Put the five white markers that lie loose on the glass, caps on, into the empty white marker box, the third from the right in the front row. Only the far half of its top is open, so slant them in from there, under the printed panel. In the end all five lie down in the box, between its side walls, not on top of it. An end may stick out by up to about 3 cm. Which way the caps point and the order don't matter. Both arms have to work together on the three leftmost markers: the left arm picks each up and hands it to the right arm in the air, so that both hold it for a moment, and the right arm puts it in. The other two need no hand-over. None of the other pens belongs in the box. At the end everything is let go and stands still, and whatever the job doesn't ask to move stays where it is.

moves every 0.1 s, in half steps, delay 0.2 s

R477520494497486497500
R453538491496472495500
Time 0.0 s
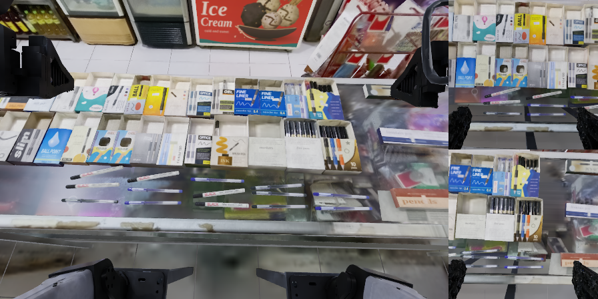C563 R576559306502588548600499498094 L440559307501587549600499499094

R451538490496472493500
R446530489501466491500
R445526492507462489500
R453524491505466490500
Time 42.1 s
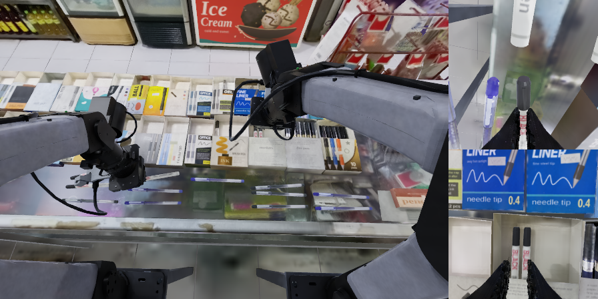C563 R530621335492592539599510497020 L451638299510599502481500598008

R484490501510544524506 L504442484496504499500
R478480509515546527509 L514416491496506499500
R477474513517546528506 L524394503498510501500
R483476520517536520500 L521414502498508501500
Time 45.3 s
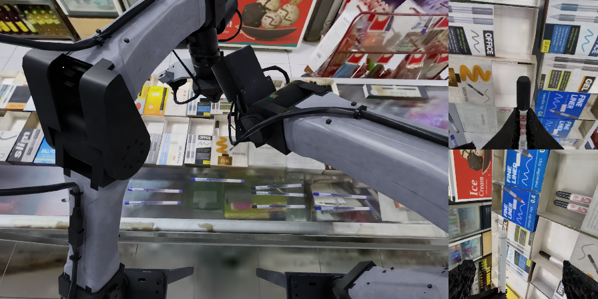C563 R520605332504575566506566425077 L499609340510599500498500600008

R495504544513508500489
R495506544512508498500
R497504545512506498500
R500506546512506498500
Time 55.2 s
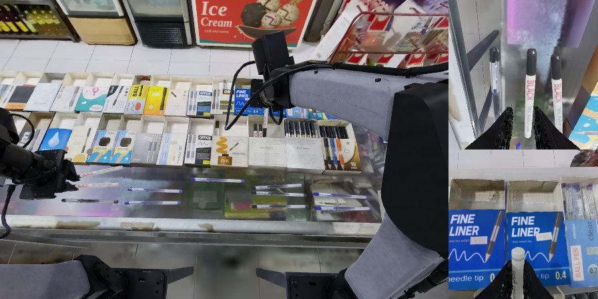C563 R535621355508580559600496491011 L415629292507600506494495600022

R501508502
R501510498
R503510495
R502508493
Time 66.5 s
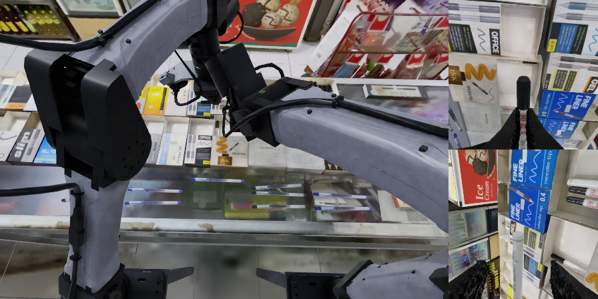C563 R518607337506573569502569427057 L500609339510599498497502600008

R503514516
R502516514
R504516513
R504514511
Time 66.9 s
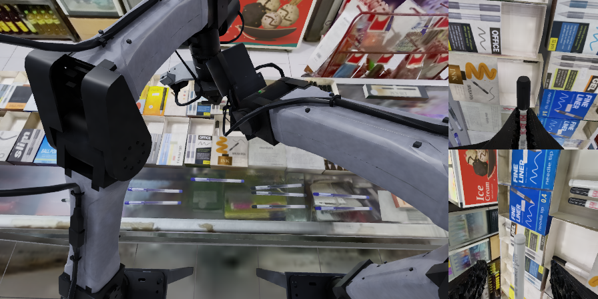C563 R518607338506572569501569428057 L500609339510599498497502600008

R504508507
R504502505
R504500501
R504502499
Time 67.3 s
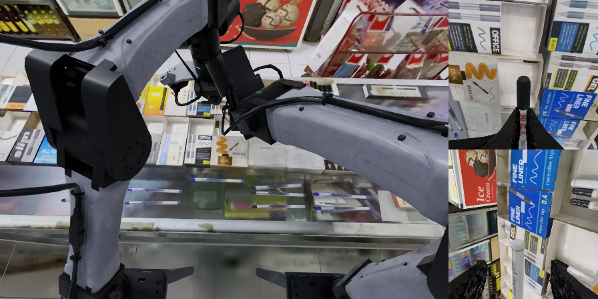C563 R518609339506572569500570428057 L500609339510599498497502600008

R504504499
R501504498
R501504498
R501504498
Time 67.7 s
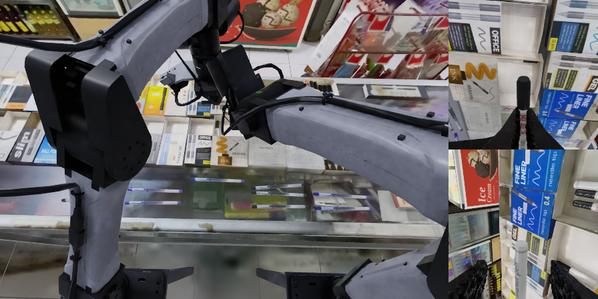C563 R518608340507571570501570429057 L500609339510599498497502600008

R501504498
R501504498
R501504498
R501504498
R501504498
R501504498
R501504498
R501504498
R501504498
R501504498
R501504498
R501504498500500500460
R501504498500500500460
R501504498500500500469
R499500498500500500489
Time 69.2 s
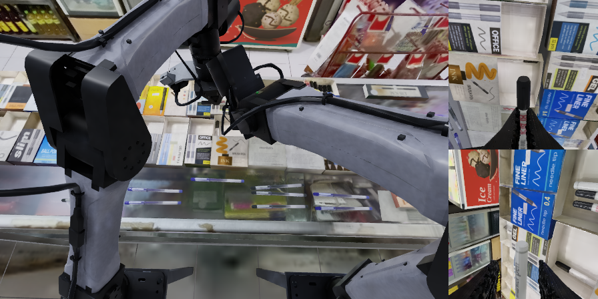C563 R518608340507571570501570429017 L500609339510599498497502600008

R498498501500500500495
R498498501500500500495
R498498501500500500495
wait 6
L500500500500500500532
L500500500500500500532
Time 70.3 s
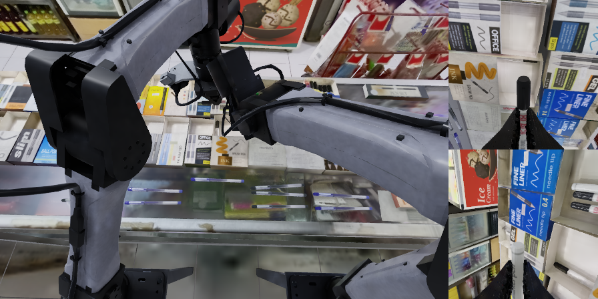C563 R519609339507571570501570428012 L500609339510599498497502600008

L500502500500500500519
hold
R498496501
R500496500
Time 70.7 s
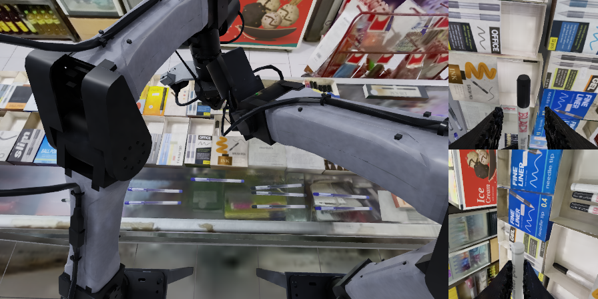C563 R519609339508571570502570428012 L500609339510599498497502600039

R500496500 L500470500507500496500
R500496500 L500440500513500494500
R503496503498494494490 L473450487513500494500
R508496506498486486490 L446458475513498494500
R513496509496480480490 L424468465513498496500
R513496509495482483490 L436468484517498495500
R521494513496482480490 L430476484513496496500
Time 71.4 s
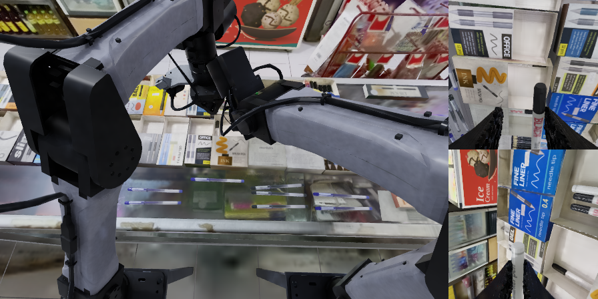C563 R518609339507572569508569428011 L495608334510599498497502600039

R518496511495478478490 L433486485515498495500
R513500509495474476490 L422494478513498496500
R508500506494476481490 L438486490515500495500
R509500508494476481490 L439482492517500495482
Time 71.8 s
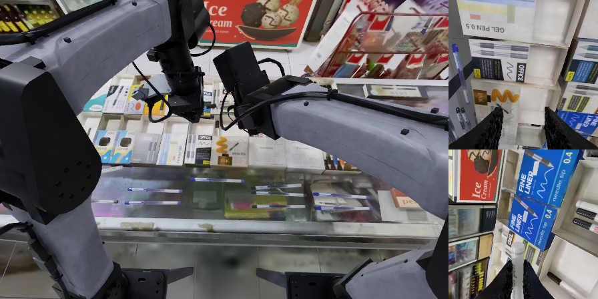C563 R522608341509572569521566428011 L484610328510599496494504600039

R509500508494474479490 L436486488517502495482
R511500509493472477490 L421494476516500497491
R507500508494476481490 L437488486516500497500
R507502508492474481490 L438488488516502497500
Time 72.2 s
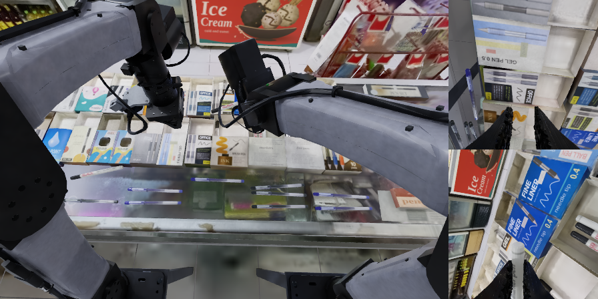C563 R524608342509572568535562429011 L473612323510599497492503600021

R507502508492474480490 L437492486516502497500
R511504509491472478490 L421498474515500500500
R508504506492476481490 L435494480515500500500
R508504506494474481490 L438492483516502499500
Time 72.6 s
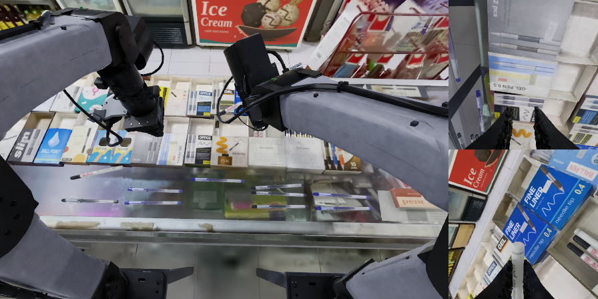C563 R526608344510573567548556432011 L463614318510599498490503599021

R507504508494474479490 L434494483516504499500
R509502510493472477490 L421500474515502500500
R507502508495476483490 L435496480513502500500
R507502508494474481490 L438496481513504502500
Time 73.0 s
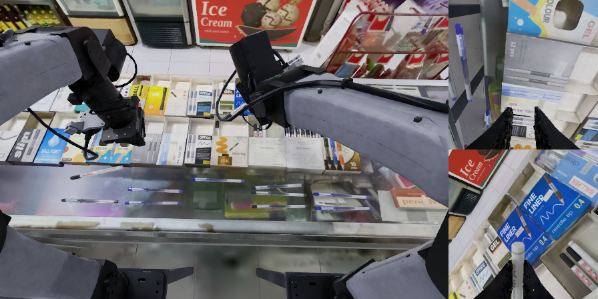C563 R527608345511574567560549437011 L452616314511599499488502599021

R507502510494474481490 L435498478513504502500
R510502512494472479490 L422502470513502502500
R507502510493476483490 L437498478513502502500
R507502508492474481490 L437500480513504502500
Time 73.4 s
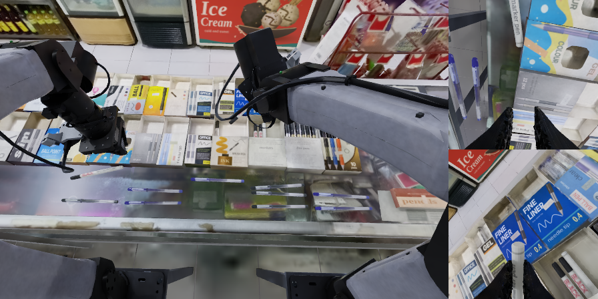C563 R529608346511574566569542442011 L443618309511599499487502599021

R507502508494472479490 L433502479514504504500
R509502510493470477490 L420506470514502504500
R507502508495476483490 L439500479514502504500
R510502512494474479490 L441506485514502506500
